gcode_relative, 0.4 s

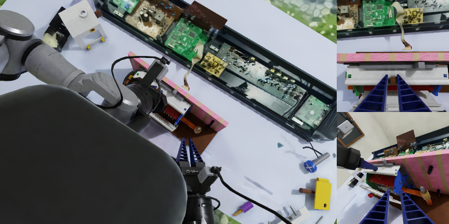R 228 -83 164, 78 59 -20, 45 -76 -47, 21. L 314 75 153, 56 -4 -83, -7 -100 0, 19. Camera 145 -71 989, 15 10 -98, 54 -84 0

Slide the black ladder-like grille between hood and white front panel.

T1 G91 G1 X-3.2 Y3.9 Z-0.2 A-5.6 B-4.9 C13.2 S22.2
T2 G91 G1 X-16.4 Y2.0 Z24.1 A-0.1 B0.2 C0.2 S19.5
